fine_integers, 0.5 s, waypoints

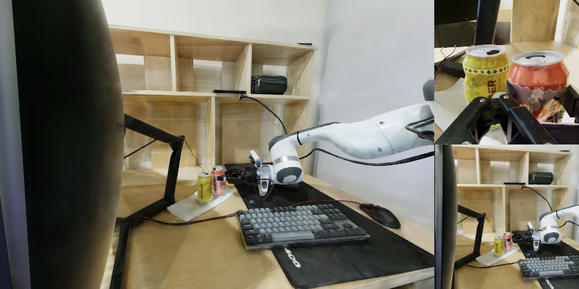R 730 267 93, 26 96 -7, 97 -26 -2, 55. Camera 128 381 338, 97 -16 -16, -16 -99 0
72956,26709,9302,-14611,-10990,-13446,5450

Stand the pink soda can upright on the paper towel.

73210,26775,9366,-14595,-10935,-13531,1474
